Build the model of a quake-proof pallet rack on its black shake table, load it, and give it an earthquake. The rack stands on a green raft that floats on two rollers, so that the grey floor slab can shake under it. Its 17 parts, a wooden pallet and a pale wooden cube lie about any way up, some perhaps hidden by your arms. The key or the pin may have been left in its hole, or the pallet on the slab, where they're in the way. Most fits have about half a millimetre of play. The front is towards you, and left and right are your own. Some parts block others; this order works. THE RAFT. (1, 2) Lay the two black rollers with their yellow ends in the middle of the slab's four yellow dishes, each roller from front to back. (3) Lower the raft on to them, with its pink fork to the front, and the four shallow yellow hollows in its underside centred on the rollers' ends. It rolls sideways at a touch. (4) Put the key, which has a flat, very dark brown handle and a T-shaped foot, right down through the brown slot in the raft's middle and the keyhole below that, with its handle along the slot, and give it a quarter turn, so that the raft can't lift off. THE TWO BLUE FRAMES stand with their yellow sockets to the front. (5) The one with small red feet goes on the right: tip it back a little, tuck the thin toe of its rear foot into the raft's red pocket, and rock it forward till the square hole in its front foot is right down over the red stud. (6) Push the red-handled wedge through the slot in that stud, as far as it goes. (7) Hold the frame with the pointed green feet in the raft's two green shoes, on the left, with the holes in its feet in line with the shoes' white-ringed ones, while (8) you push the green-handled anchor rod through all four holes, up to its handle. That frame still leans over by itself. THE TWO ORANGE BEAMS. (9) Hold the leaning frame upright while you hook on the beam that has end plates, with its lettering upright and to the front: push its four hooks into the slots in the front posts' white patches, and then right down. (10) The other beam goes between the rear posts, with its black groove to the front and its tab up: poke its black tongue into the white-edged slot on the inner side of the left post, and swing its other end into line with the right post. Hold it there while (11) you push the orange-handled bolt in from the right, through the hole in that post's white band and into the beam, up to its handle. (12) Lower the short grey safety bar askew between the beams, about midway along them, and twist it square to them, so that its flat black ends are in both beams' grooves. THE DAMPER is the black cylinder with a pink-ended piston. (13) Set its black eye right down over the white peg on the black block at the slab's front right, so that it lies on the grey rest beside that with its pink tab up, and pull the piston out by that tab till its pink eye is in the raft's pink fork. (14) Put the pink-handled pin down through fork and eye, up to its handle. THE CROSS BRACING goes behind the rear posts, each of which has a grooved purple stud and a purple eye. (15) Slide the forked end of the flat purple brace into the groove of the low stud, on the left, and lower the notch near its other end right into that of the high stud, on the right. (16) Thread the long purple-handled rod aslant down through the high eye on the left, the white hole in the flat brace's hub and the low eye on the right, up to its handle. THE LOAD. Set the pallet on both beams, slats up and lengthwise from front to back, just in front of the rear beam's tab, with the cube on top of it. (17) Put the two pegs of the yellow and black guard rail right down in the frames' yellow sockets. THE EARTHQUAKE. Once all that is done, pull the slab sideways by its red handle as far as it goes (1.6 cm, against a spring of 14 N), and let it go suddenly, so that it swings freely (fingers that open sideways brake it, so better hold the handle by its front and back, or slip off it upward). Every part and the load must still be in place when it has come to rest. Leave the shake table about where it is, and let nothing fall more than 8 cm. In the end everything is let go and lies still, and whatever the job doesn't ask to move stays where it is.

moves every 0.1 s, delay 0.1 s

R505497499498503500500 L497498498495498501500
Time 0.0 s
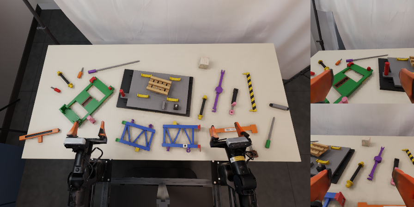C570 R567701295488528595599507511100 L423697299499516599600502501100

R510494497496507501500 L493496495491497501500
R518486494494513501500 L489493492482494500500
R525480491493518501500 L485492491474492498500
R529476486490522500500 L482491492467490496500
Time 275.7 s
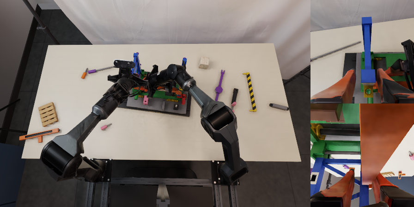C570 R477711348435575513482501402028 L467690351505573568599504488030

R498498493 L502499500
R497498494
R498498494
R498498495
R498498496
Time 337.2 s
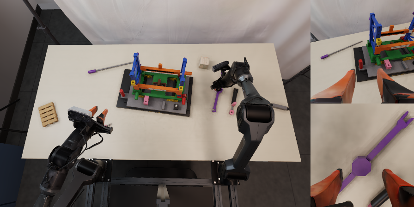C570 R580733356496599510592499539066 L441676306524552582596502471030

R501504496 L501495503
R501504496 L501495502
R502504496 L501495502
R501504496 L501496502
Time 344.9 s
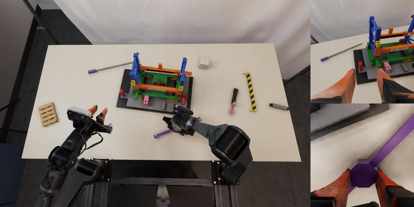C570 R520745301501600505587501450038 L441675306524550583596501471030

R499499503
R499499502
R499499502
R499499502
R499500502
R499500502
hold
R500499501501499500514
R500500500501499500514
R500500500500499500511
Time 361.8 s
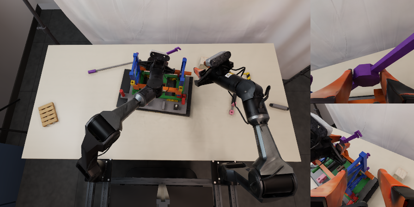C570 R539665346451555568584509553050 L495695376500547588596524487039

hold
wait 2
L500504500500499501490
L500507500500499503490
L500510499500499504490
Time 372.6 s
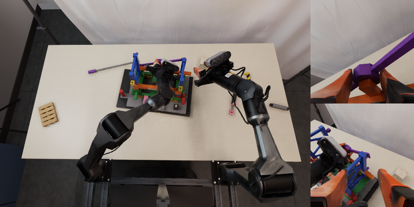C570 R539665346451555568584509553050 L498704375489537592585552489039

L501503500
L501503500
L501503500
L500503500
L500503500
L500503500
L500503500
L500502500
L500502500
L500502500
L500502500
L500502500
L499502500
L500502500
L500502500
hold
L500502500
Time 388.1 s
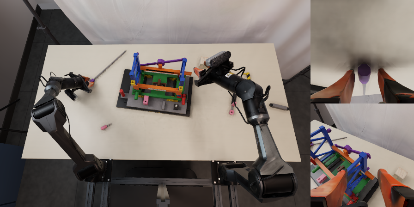C570 R539665346451555568584509553050 L398745371542578545426502567033

L501496501494501506500
L500496499493501507500
L499496497493501507500
L499496496492501507500
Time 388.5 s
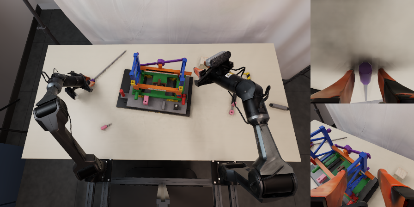C570 R539665346451555568584509553050 L399745371538584539427502568033

L498500496492500507500
L498504495491500507500
L496502497493499506500
L493500498495498506500
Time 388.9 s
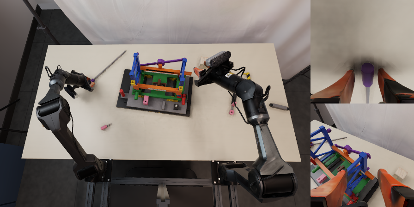C570 R539665346451555568584509553050 L399746370533589532427502569033

L494500499497498504500
L496501499498498502500
L498500500
hold
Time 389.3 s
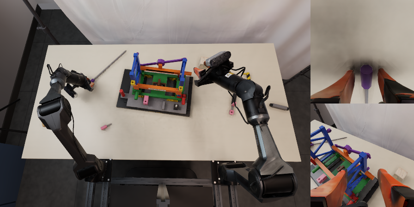C570 R539665346451555568584509553050 L398746369528592529426501568033

L498500500500500500467
L498500500500500500467
L498499500500500501482
L498500500500500500484
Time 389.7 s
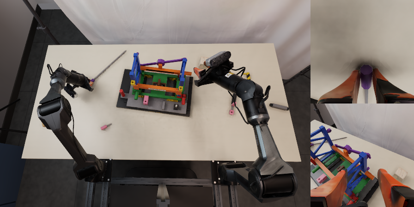C570 R539665346451555568584509553050 L398746369528592529426501568016

L499500500500500500484
L499500500500500500484
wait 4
R493501501498499500500 L499489500
R486502503496499499500 L499477501501500501490
R474503507493499500500 L500462503503503502490
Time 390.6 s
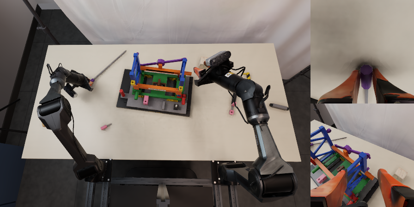C570 R538665347451555568584509553050 L398745369528592528427502568016

R465505509491500501500 L500449505506506503490
R455506513489501502500 L501439513513513505490
R448507515488502502500 L501435519519520506490
R444507515489504502500 L499434523523525510490
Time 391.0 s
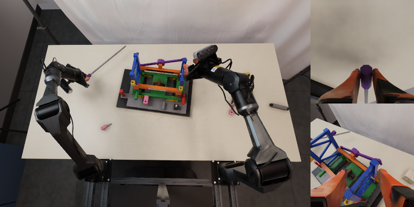C570 R526666351450560562584515552050 L397731371528590532433494574016

R443508514490505502500 L498433525525526512490
R444507513491507503500 L497433524526526514490
R445507511492508504500 L497432523526526515490
R452505509493508505500 L497431520526525517490
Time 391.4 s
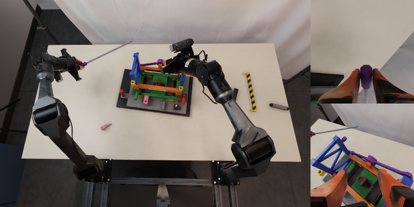C570 R506669356451565558586523546050 L397711379528584547459466585016

R457504506494508505500 L498429519526524518490
R465502505496508504500 L499428516527523519490
R471501503497508504500 L500427515527522519490
R480500502498506503500 L503427512527522520490
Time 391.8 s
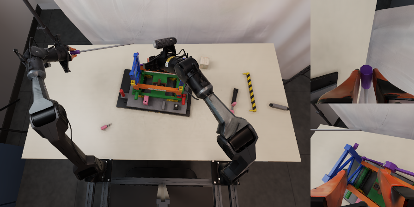C570 R493670359452566557587531538050 L395693384528576559487442581016

R486499502498505503500 L505428510526521520490
R493498501 L507433506524519519490
R497498500 L509439504523517518490
L512448502520515515490
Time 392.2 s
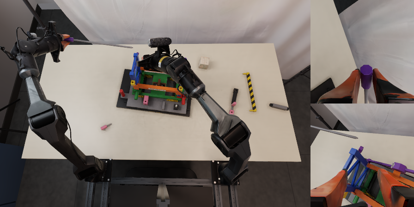C570 R487671360453566559588535531050 L396673388528565571519424562016

R499499499 L515455502517514513490
L513471502512510509490
L512484502507506507490
L509492502504503503490
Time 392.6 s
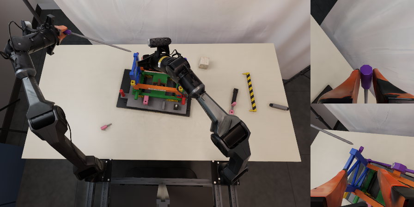C570 R487670360453566559588535531050 L398661389531556577541419543016

L507493502503502501490
L504493501503501501490
L504493501
L504493501
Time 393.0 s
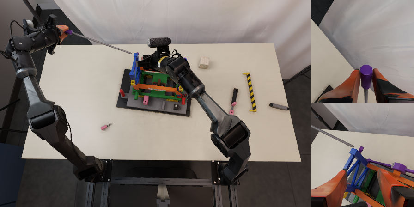C570 R487671360453566559588535531050 L400661389531556577543420541016

L504493501
L503493501
L503494501
L502495500
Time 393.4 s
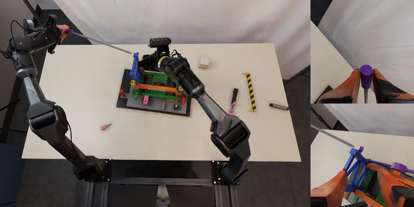C570 R487671360453566559588535531050 L400660389532555577544419540016

L501498500
hold
hold
hold
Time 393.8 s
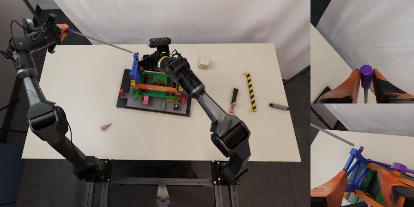C570 R487671360453566559588535531050 L401659389531554578544419539016

L502501500
L505502500500501499490
L507503500
L508503500
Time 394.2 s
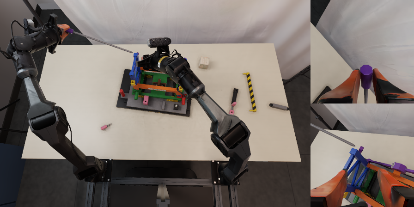C570 R487671360453566559588535531050 L401659389532554578543419539016

L506502500
L503500500
hold
hold
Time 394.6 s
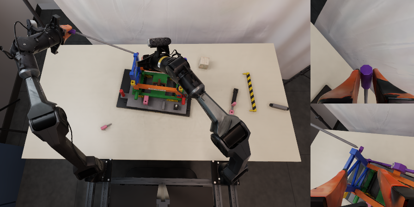C570 R487671360453566559588535531050 L403660389533554577543419539016

hold
L500501499
L501504499499499501490
L503505499
L505504499
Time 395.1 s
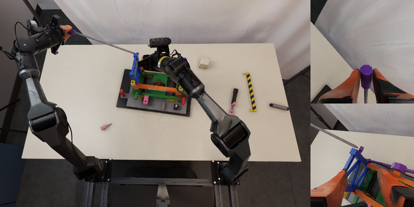C570 R487671360453566559588535531050 L404661389532554578543419539016

L505504499
L504504499
L504504499499499501490
L505505499
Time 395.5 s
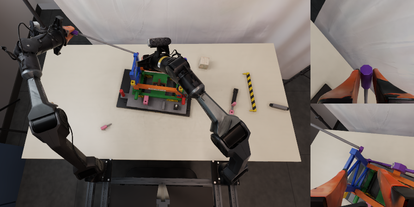C570 R487671360453566559588535531050 L406662389532554577543419539016

L506504499
L506503500
L503502501
L500502501
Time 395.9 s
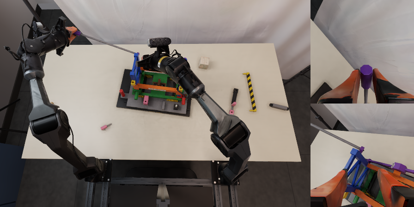C570 R487671360453566559588535531050 L409662389532555577543419539016

L498502500
L497502500
L497502500
L497502500
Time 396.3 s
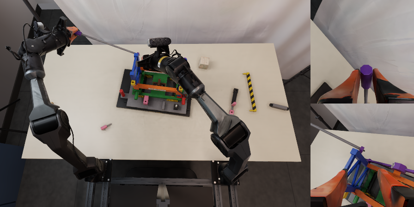C570 R487671360453566559588535531050 L409662389532555577543419539016

L498501500
L498501501
L498501501
hold
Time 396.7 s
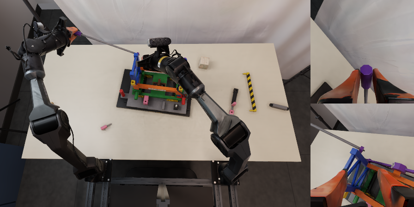C570 R487671360453566559588535531050 L409662388532555577543419540016

hold
L504503500499500500490
L509505500
L514507499498500500490
L517508498497499500490
L517508497497499500490
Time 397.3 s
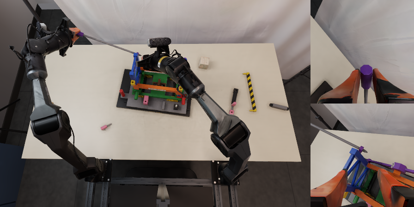C570 R487671360453566559588535531050 L412664388531556576543420541017

L517508497497499501490
L517508497
L518509497497499500490
L518509497497499500490
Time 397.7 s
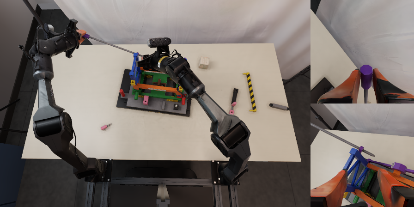C570 R487671360453566559588535531050 L417666388530559575543421544017

L518509497497499500490
L518509496497499500490
L517509496497499500490
L516508496497499500490
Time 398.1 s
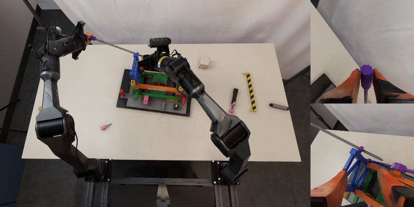C570 R487671360453566559588535531050 L423669387529561574543423547017

L515507497497499500490
L512506497
L510506497
L508505497498499500490
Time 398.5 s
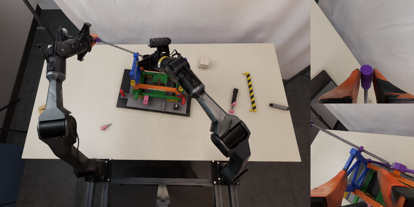C570 R487671360453566559588535531050 L427671386528562573543424549017

L508505498
L508505498
L508505498498499500490
L508505498
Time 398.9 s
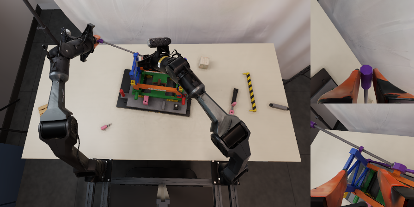C570 R487671360453566559588535531050 L430672386527563572543425550017

L507505498498499499490
L505504498
L502503498
L501502499
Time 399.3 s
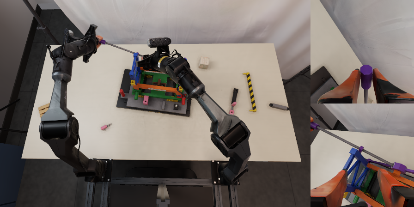C570 R487671360453566559588535531050 L432673386527564572542425551017

hold
hold
L506504498498500500490
L512506497497499500490
L518509497497499500490
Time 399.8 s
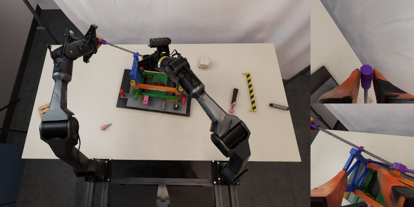C570 R487671360453566559588535531050 L433673386527564572542425551017

L520510496496499500490
L520512497496499500490
L519513497496498500490
L520516497495498500490
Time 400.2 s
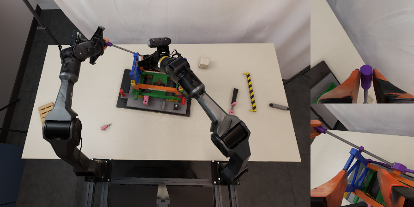C570 R487671360453566559588535531050 L439676385525567570542427554017

L520518498495499501490
L520517498495499501490
L519517498495499500490
L519517498495498500490
